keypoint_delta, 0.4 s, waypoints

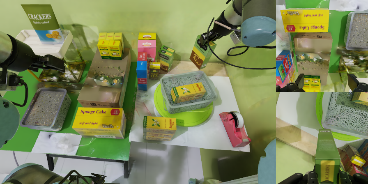R 290 453 540, -15 93 34, -92 -1 -40, 33. L -307 352 319, 2 89 45, -100 0 5, 87. Camera 771, -4 85 53, 100 4 0

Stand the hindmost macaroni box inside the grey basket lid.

R502501365516498497518498521 L500500500496500500505500500
